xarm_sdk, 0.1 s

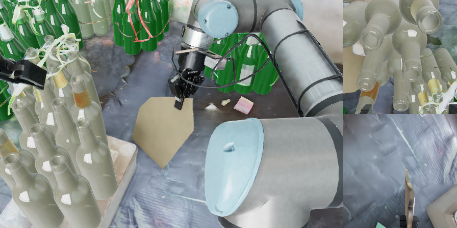R 583 58 185, -41 16 -90, -70 57 42, 7. L 374 341 426, 50 -1 -87, -1 100 -2, 87. Camera -4 1 850, 63 9 -77, 16 -99 2
right.set_servo_cartesian([583.5, 57.7, 184.9, 154.7, -7.0, -125.7])
right.set_gripper_position(65)
left.set_servo_cartesian([374.3, 341.1, 425.7, -178.9, 30.0, -178.8])
left.set_gripper_position(844)

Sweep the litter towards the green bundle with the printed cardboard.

right.set_servo_cartesian([594.0, 38.1, 187.1, 156.9, -7.1, -131.5])
right.set_gripper_position(0)
left.set_gripper_position(845)
